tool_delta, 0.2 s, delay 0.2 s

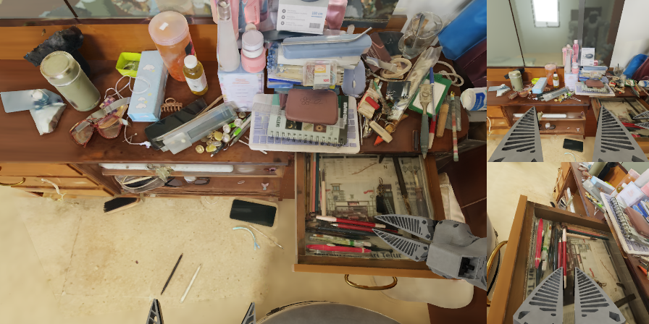R 271 685 128, -54 71 46, 18 -44 88, 19. L -76 448 -28, 3 37 93, 100 -1 -3, 119. Camera 717, -5 92 38, 100 5 0

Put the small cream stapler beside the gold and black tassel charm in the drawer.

R522567486487496543501
